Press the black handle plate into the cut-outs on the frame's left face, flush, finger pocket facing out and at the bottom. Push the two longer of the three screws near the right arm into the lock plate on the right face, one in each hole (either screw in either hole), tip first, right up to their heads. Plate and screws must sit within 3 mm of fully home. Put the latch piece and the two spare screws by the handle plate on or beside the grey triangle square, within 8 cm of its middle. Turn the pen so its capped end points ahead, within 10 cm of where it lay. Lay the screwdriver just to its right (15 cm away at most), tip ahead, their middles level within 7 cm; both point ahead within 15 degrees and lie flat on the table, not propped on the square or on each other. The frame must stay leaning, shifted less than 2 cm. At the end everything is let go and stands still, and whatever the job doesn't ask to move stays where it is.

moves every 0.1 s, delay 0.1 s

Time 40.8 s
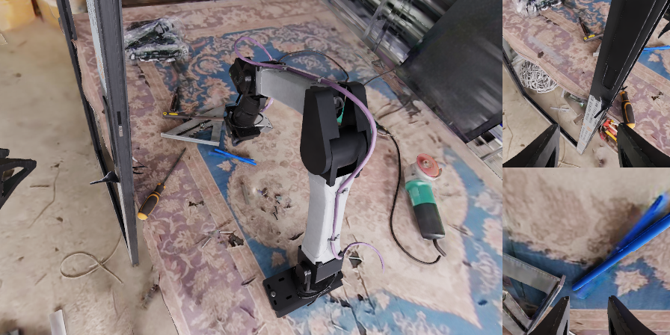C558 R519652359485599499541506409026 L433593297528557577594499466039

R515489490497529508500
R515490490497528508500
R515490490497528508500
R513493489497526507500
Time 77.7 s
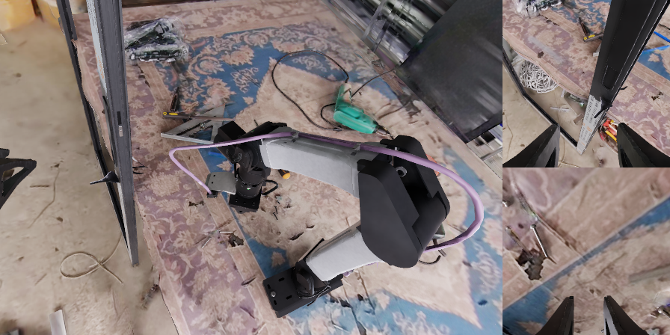C558 R525652306502599490514510599020 L433593297529557577594499466039

R483501478508486503500
R484503482508488503500
R487504485507491502500
R489508493506495503500
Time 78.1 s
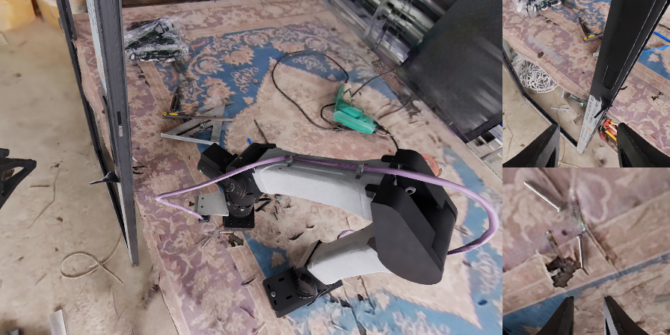C558 R521654296503600494495506600020 L433593297529557577594499466039

R491511500506499503500
R493513502505500503500
R492512504505500503500
R492510504504500503500
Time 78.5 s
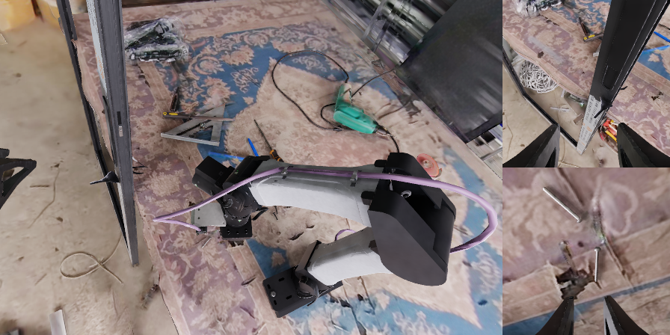C558 R520657294502600496491504599020 L433593297529557577594499466039

R493510504504501502500
R494509504504501501500
R494509504503501501500
R495510504503501501500
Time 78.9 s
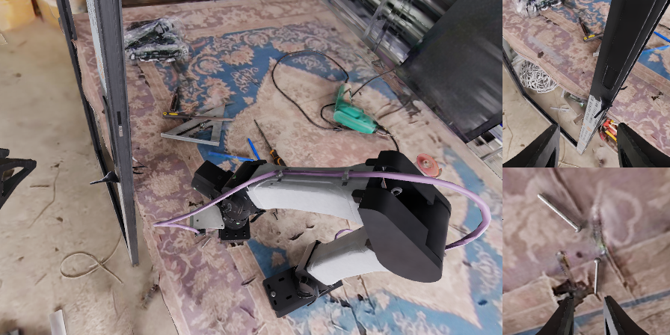C558 R520660294501600497490504599020 L433593297529557577594499466039

R496508504503501501500
R496505504503501501500
R496502504503501501500
R496501504503501501500
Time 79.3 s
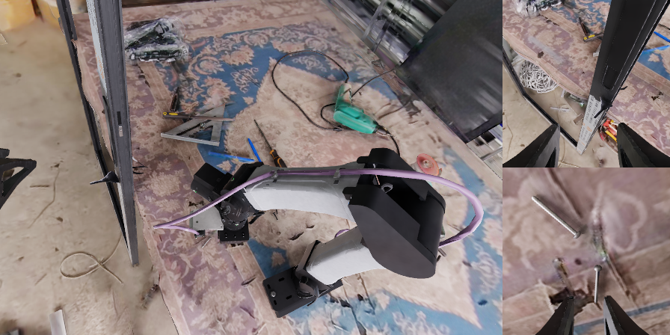C558 R519662294501600497490503599020 L433593297529557577594499466039

R496501503503501501500
R497501503503501501500
R498501502
R498501502
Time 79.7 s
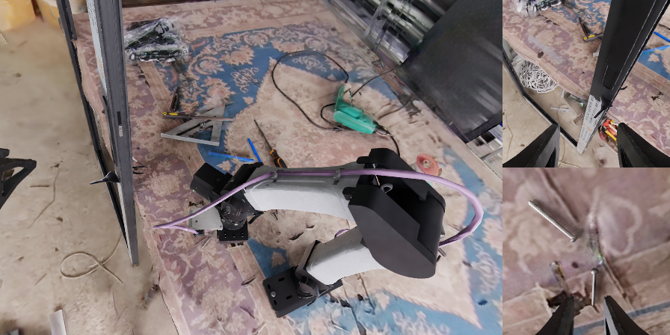C558 R519662294501600498490502600020 L433593297529557577594499466039

R498500502
R498500502
R498500502
R498500502
R498500502
R498500502
R498500502
R498500501
hold
